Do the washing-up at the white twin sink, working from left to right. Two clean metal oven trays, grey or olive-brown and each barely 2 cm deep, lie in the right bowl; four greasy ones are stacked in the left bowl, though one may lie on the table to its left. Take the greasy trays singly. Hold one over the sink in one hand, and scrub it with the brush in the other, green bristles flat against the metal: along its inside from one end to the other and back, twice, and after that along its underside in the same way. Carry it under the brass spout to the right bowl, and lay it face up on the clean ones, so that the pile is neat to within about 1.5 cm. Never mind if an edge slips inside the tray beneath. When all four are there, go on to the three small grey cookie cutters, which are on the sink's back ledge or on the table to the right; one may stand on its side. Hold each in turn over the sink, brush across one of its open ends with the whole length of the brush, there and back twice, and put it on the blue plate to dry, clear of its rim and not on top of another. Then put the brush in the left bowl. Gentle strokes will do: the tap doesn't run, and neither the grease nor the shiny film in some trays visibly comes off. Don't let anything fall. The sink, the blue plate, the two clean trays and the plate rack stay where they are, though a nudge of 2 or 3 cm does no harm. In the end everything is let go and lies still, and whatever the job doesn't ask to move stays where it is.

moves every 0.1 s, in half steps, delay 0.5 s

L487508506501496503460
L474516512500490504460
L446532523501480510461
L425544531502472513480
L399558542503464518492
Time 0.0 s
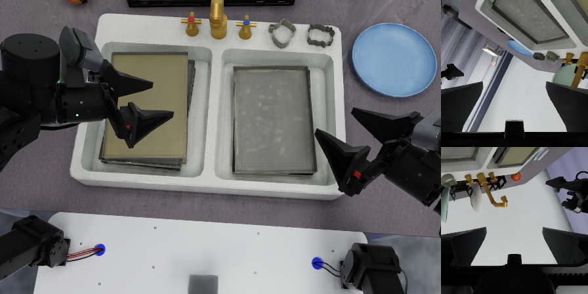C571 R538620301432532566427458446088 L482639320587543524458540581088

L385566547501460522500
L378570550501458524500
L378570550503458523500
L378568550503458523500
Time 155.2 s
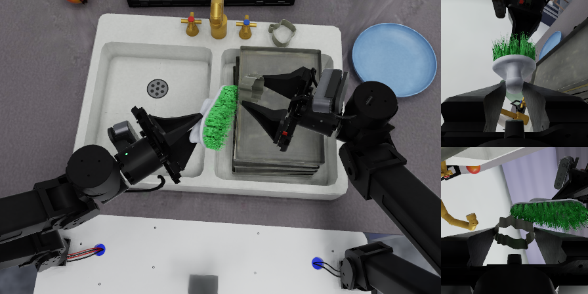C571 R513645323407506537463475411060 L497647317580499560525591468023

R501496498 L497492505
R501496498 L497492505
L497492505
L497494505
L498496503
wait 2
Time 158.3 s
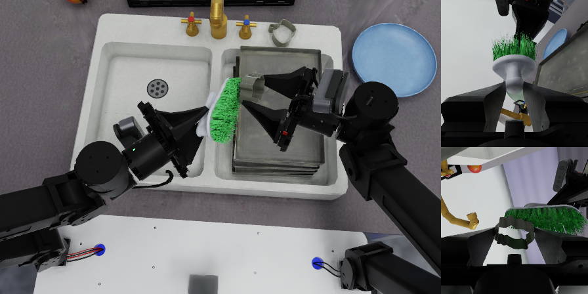C571 R513644323407505538462476411060 L500648322580498559526591468023

L528506527505514496490
L512510503500506500490
L490502466498498503490
L476496440496492507490
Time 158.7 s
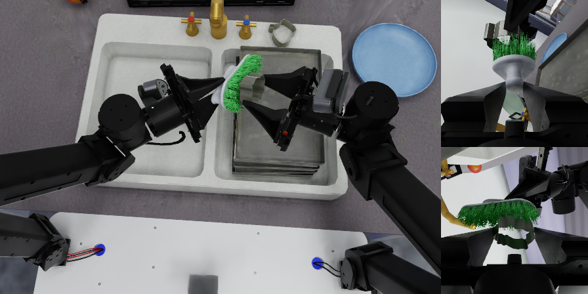C571 R513644323408505538462476411060 L509653341588493548526591467023

L464486410496488510490
L460482393495484511490
L464482391494484510490
L468484396492486509490
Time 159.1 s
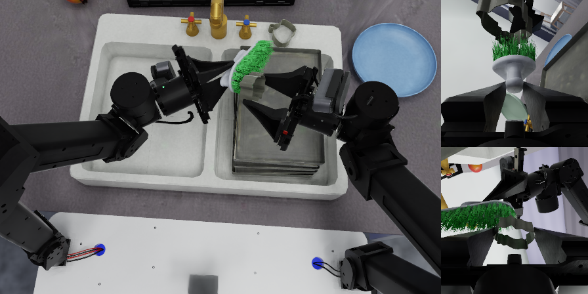C571 R513644323407505537463476410060 L510654344589491546526591468023

L482488419494492506490
L493490439495498504490
L507500481497506501490
L514504511500512496490
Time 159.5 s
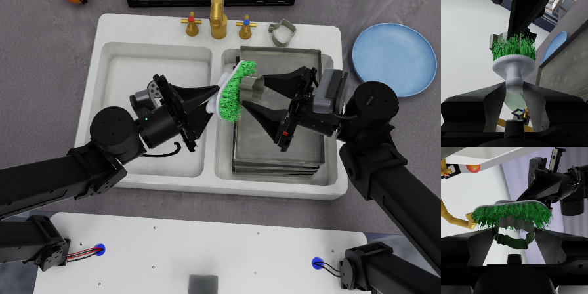C571 R513644322407505536464476410060 L502649327582496557525592469023

L529514548502520492490
R499498494 L536516571503524488490
R499498494 L545518584506528487490
R498498496 L549514589508530486490
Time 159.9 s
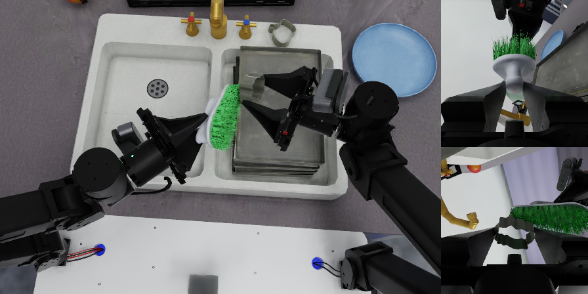C571 R513644323408505538462476411060 L499646317579499561525592469023

R498498496 L550508575509528489490
L546506559508524491490
R498500496 L528506527503514495490
R499500494 L512510503500506500490
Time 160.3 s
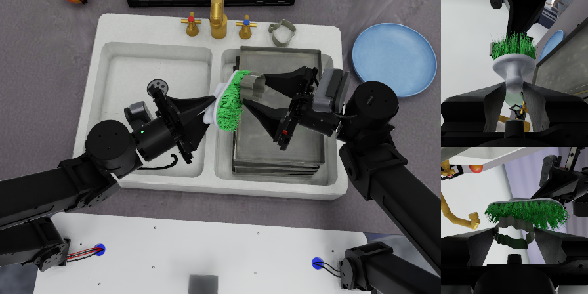C571 R513644323408506538461476411060 L504651332584496554525591467023

R499500494 L492502467498498503490
R499500494 L476496440496494507490
L464486410495488509490
L459482395495484509490
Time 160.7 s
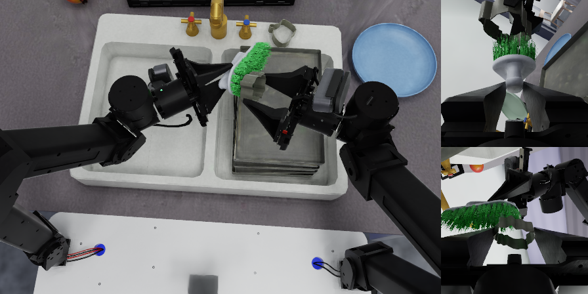C571 R513644323408505539461476411060 L511654346589491545526591468023

L464484391494484510490
L468484396492486509490
L481490420493490507490
L491496443494494506490
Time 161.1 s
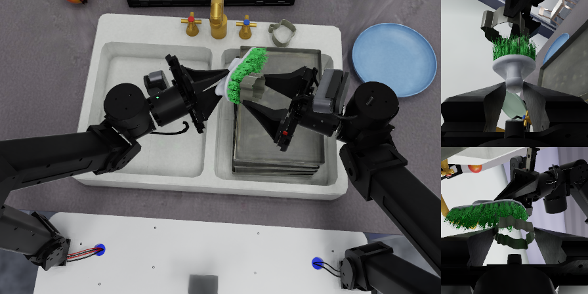C571 R513644323408505538462476411060 L506652337586494550525591468023

L492506474497500505490
L490512494499506502490
L479522511500510500490
L468526518501514498490
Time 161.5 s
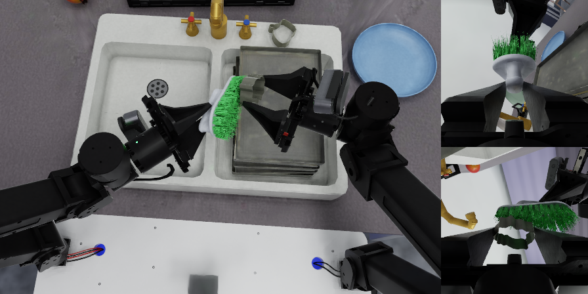C571 R513644322407505537463476410060 L499646319580498560526592469023

L465522519503516495490
L467518515504520490490
L477512507501518491490
L487506499500516493490
